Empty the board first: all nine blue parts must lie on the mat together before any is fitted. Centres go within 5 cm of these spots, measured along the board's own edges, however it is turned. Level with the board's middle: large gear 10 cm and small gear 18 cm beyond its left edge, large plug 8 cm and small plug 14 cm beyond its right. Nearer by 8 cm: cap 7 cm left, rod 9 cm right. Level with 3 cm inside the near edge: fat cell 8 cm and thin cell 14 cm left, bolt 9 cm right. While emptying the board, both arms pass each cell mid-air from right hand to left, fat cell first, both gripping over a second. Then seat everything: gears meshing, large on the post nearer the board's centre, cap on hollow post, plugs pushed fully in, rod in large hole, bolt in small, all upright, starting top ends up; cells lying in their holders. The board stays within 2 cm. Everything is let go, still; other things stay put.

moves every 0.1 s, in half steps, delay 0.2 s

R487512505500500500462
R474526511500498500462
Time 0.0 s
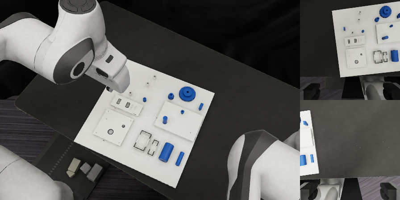C563 R572683294499600501585501447079e514599194 L461687357497600498587502450079e407598258

R449550523500496500478
R436566530
R422580536500496500511
R416584539
R415586540500496500500
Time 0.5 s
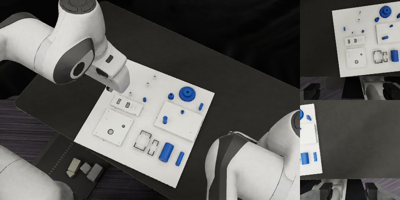C563 R559696299499600500586501450041e516597199 L461687357497600498587502450079e407598258

R415586540500494500500
R416586539
R415584540500496500500
R415584540500494500500
R414584543
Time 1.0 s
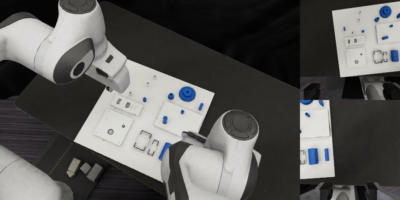C563 R537718308500600499589500454041e523593220 L461687357497600498587502450079e407598258

R416586542500496500500
R417586541500494500500
R426578536500494500500
R436570533
R457550522
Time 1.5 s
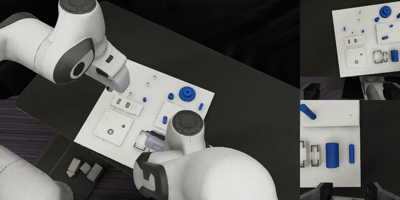C563 R515739317499600499591501459041e529597248 L461687357497600498587502450079e407598258

R473536518
R493516508
R499506503
hold
hold
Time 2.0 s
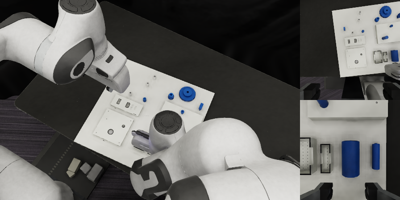C563 R508747321499600499591500459041e531603263 L461687357497600498587502450079e407598258

hold
R505512509
R510524517
R511540519
R506546515
R501534506
R498524504
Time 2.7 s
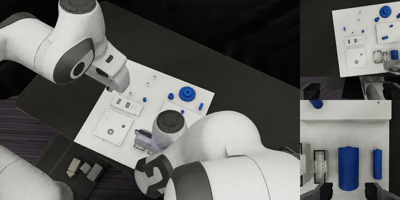C563 R511753323499600499591500459041e531606268 L461687357497600498587502450079e407598258

R499514503
R499512503
R501510502
R501506502
R498504501499500498460
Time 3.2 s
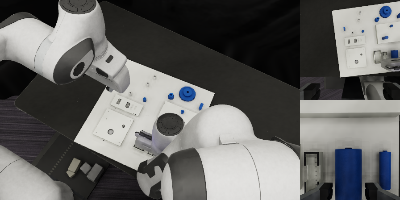C563 R511757324499600499591500459041e530609272 L461687357497600498587502450079e407598258

R498504501499500498460
R498504501500500500469
R501502502500500500469
R500502500500500500469
hold
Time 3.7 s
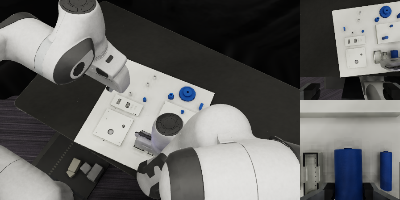C563 R510757324500600499591500459032e530609273 L461687357497600498587502450079e407598258

hold
L518506499494498501475
L535514501489496504475
L571528503479492508488
L593534504473488509510
R500490500 L611540505465486511500
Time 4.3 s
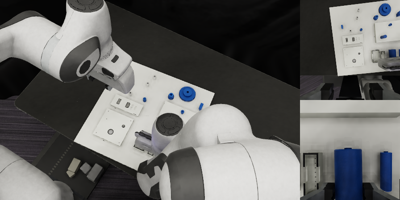C563 R511757324500600499591500459032e530609272 L467690356494599490588500453052e413596268

R500478500 L617540506463486512500
R504452502 L621542506461486513500
R510432506 L620542504463484512500
R531414514500492500490 L620540504463484512500
R546410524500484500490 L619540505463486512500
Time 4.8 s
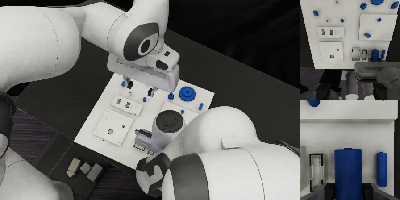C563 R511752325500600499591500459032e531607269 L494701356488591461593497464054e432594296

R567412535498478501490 L620540504461486513500
R572418541498476501490 L621542506463486512500
R566432538499480503490 L610536506468486512500
R559438533501482502490 L598530506471488510500
R536456518501488502490 L569520504479492508500
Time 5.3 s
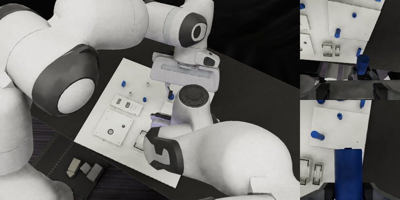C563 R528730334500600499597499476032e533598253 L526713356486570430598498479054e456611324

R524468514500492500490 L550512506485494506500
R507486505 L522502501492498502500
R504492502 L509498499
R500496500
hold
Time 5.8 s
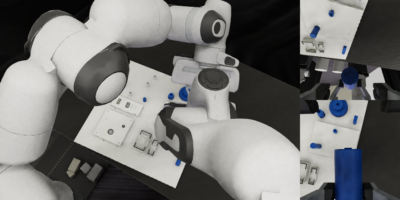C563 R533724337500600498598500482032e534596249 L537717357487561422599500483054e464623334

hold
hold
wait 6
L496506486
L493512472502498499500
L492520458
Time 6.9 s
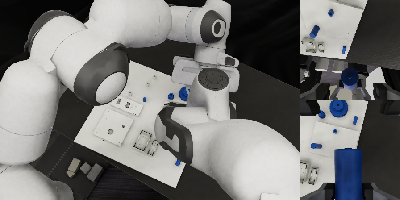C563 R533723337500600499598500482032e533596249 L536717356487561422599500483054e464622333

L492524458
L494520469
L496516481
L498508489
L500506493
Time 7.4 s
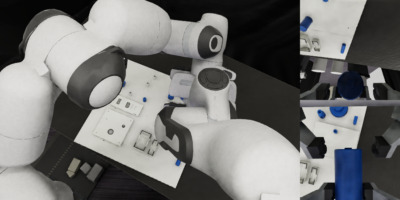C563 R533723337500600499598500482032e533596249 L535722348488561422599500484054e464619330

L500504493
L500502496
L500500500500500500460
L500500500500500500460
L500502500500500500460
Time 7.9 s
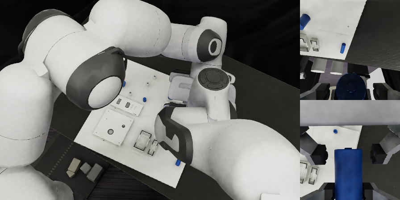C563 R533723337500600499598500482032e533596249 L535723346488561422599500484047e464619330

L502502499500500500468
L502502499500500500468
L503500501500500500468
L501500502
L501500502
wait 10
R499500498500500500522
R499500498500500500522
R499498498500500500522
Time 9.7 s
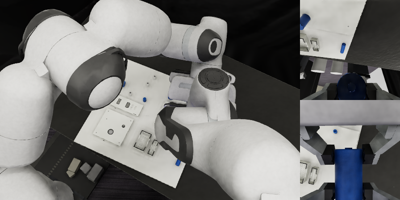C563 R533723337500600499598500482032e533596248 L535723346488561422599500484032e464619330

R502498499500500500506 L497498495
R505486497 L497498495
R503476494 L496498498
R498460485 L497498499
R495456475
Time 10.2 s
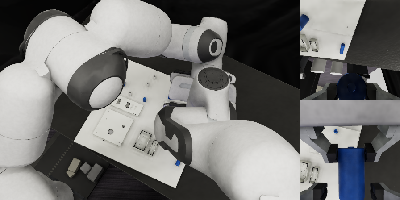C563 R533722337500600499598500482054e533596247 L535723346488561422599499484032e464619330

R494468473
R496480477
R498494489
hold
hold
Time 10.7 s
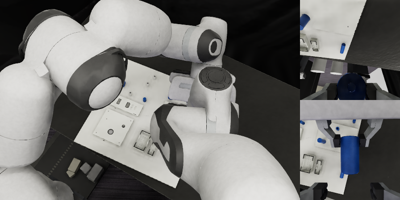C563 R532714332500600499598500482054e528593238 L535723346488561422599500484032e463619330

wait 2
R496516493500502500481 L477502504
R490532487500506500481 L456506507500502500490
R479562473500512500494 L415510512500506500490
R472580468500514500510 L393514516502508499490
R467598459498518501500 L374516518502508499490
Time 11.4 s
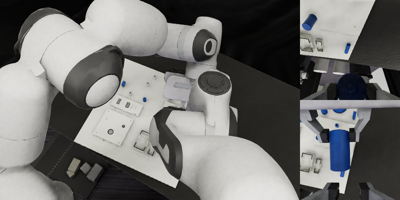C563 R530720329499600498597500478034e529594241 L526724348486561422598500482032e460617329

R466606457498520501500 L366516520502506499490
R469596462499518498500 L364516521500508500490
R472584468501514497500 L366518520499508498490
R481556479502510499500 L368518519499510498490
R487540485500508500500 L368518519502508499490
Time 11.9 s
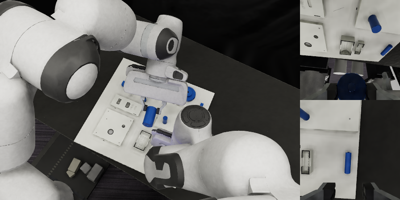C563 R522744318499600496593500463034e534599255 L492728353480561423597500475032e450610328

R497516495 L366516520502508499490
R497504499 L369516521502510499490
L366518520500510500490
L367518522500508500490
L366516520502508499490
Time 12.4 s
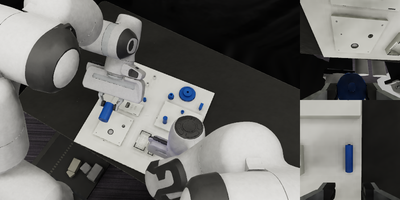C563 R521749316498600496591500459034e535602261 L457732358474561425595500467032e441607328

L367516522502510499490
L381540518502510499490
L393566518500508500490
L435590512
L472594507
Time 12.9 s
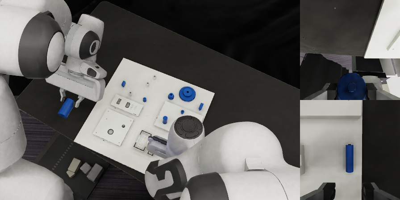C563 R521749316499600496591500459034e535602261 L425741363469562428592500461032e435609333

L503566505
L505544504
L500522504
L499516503
L500512500
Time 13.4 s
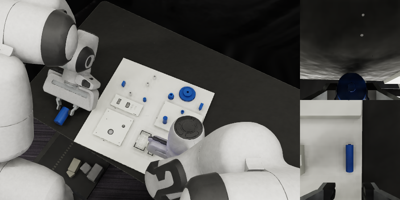C563 R521749316499600496591500459034e535602261 L421756363468561428592500460032e437618343

L501508502
L502504503
hold
hold
hold
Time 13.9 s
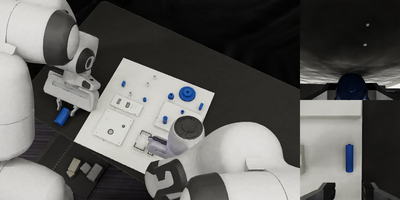C563 R521749316499600496591500459034e535602262 L421758363468561428592500460032e437619345

R505512509 L501500502500500500517
R509526520 L498500501500500500517
R509542520 L498498501500500500517
R505548516
R501534506 L500488500
R499524505 L500478500
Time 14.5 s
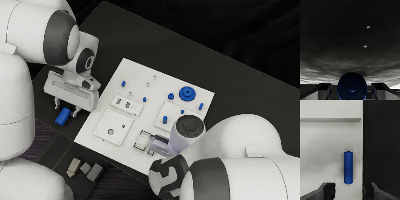C563 R522754319499600496591500459034e536605267 L421758364468561428592500460050e437619344

R499514503 L500460500
R498512501 L499450498
R500508500 L498454497
R501506502 L499464498
R501506502500500500466 L499484498
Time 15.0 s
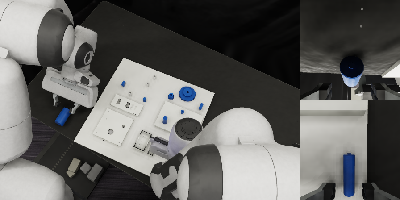C563 R522759319499600496591500459034e536609272 L422750364469561428592500460049e436615341

R499506503501500502466 L499496498
R499504503501500502481
R500504500500500500488
R500502500498500501488
R500502500498500501488
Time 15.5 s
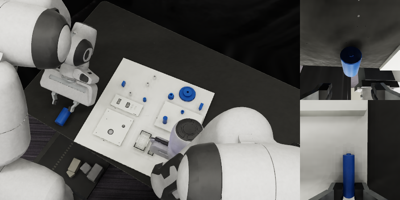C563 R522759320498600497591500459013e536609272 L422747364468561427592500460049e435613338

R500490500 L504482500
R500480500 L512464497
R503446505 L548448495500498500487
R509422511 L581448492500494500487
R525398534499488498490 L614462489500492500500
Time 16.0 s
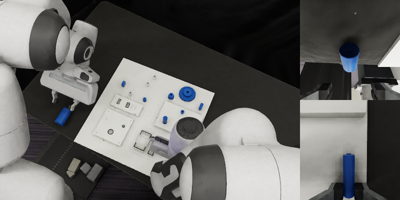C563 R522756320498600496591500459013e537607268 L425742364469562428592500460039e436611335

R536392553500474500490 L624472491500492500506
R541400566500472500490 L625474492499492498500
R542412564498476501490 L622472492497492499500
R527442547498482501490 L623472493498492501500
R519458533499488503490 L625476492498492501500
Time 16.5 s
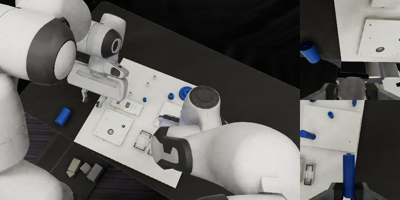C563 R531731333500600497597499477013e536598253 L455734361474562426594500466035e442608330

R506482510500494500490 L627476491500492500500
R500492500 L625476492500492500500
L623474493498492501500
L623474493498492501500
L624476495498492501500
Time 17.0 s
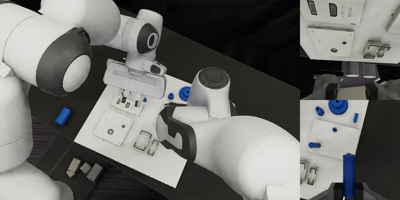C563 R533726337499600496598500482013e535597251 L488728359478562425596500472035e450611329

L623474493500492500500
L625474492497492499500
L626474494497492499500
L613476495498492501500
L600478497498494501500
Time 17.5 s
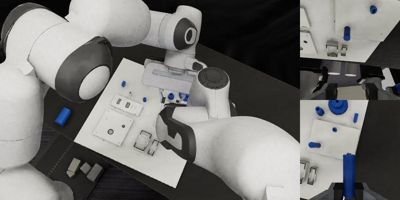C563 R533725337499600496598500482013e535597251 L520722356484562423598499479035e459617331

L570484497498496501500
L550488499
L521494500
L507494500
hold
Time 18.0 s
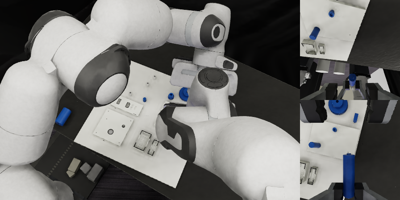C563 R533725337499600496598500482013e535597251 L537719356486562423598500482035e465623333

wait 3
L496502486
L495508471501498497500
L492516458
L492522458
L494518469
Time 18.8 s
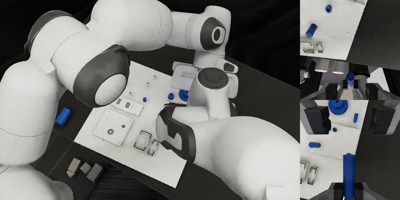C563 R533725337499600496598500482013e535597251 L536720351487562422598499483035e465622332

L498516480
L498506489
L498504492
L499504494
L499504494
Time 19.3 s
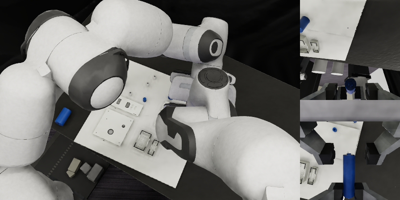C563 R533725337499600496598500482013e535597251 L535724346487562422598499483035e464620330

L501500497500500500465
L501498497500500500465
L500498500500500500479
L502498499500500500487
L502498499500500500487
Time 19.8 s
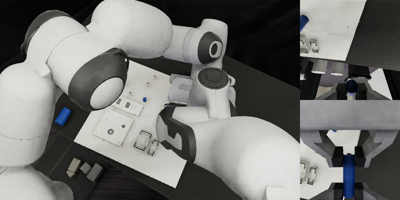C563 R533725337500600496598500482013e535597251 L535724346487562422598499483013e464620330

L502498499500500500487
L502500499
L502500499
L500500500
L500500500
L500500500
hold
hold
L500500500
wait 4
R500500500500500500523
R500500500500500500523
R500500500500500500522
R505498501 L496502500
R506484499 L495502503
R502472496
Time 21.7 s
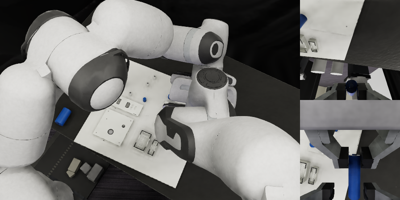C563 R533725337499600496598500482036e534597249 L535724345487561422599499483013e464620330

R497458483
R494454473
R496466470
R498478476
R499494487
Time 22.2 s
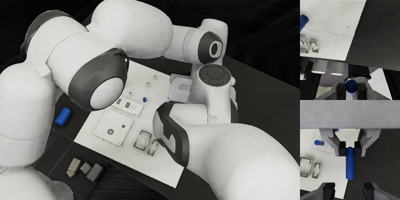C563 R533717334500600497598500482035e531595243 L535724346487562422598499483013e464620330

R500498496
hold
hold
L479502503
L457506506500502500490
L417510516500504500490
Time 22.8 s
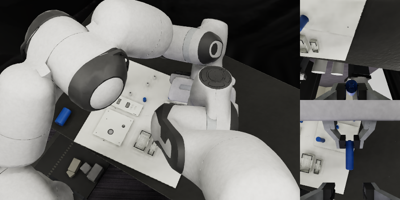C563 R532716332500600497598500482035e529594240 L534724346486562422598500482013e463619330

L393514523502506499490
L373516525500506500490
L366516524500506500490
R489512509500504500500 L366516524500506500490
R481524518498506501500 L367516526502506499490
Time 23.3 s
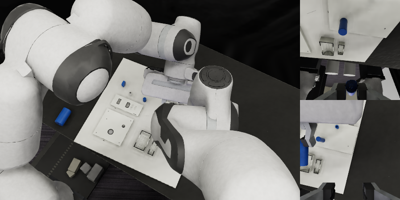C563 R532716332500600496598500482035e529594242 L506727351482561423597500477013e455613329

R462546538500510500500 L368516523502508499490
R453560550500514500500 L368518523502508499490
R438572561500518500500 L369518525500506500490
R433578564500520500500 L367516526500506500490
R444570563501518497500 L367516526500508500490
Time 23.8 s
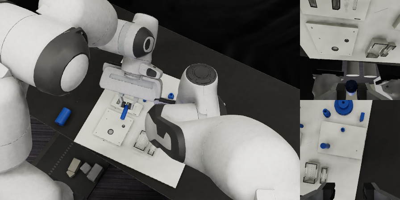C563 R522727341498600495596501472035e534599254 L472732358478561424596500471013e445609329

R450564554501516497500 L369516525502508499490
R466542538502512499500 L369516525502506499490
R477530527500508500500 L368516528500506500490
R493512511 L365516527500508500490
R499504505 L368518528500508500490
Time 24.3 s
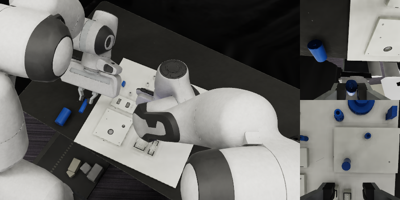C563 R510741352497600496591501460035e537609272 L437735365473561426594499466013e437609332

L379542526500506500490
L390564525500506500490
L436588517
L473592509
L500566504
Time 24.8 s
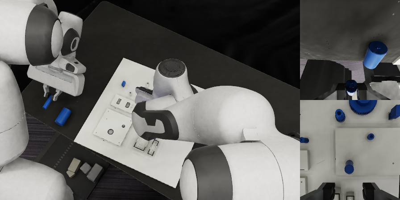C563 R510741353498600495591500459035e537610273 L408748371469561427592499461013e432614340

L503544505
L499522503
L501516502
L500512500
L501510502
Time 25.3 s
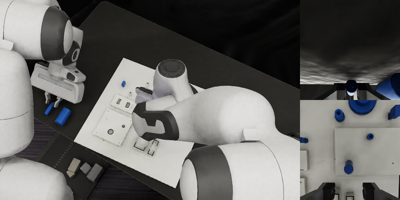C563 R510741353498600495591500459035e537610273 L408759371469561427592499460013e432622348

L501506502
L501504502
hold
hold
hold
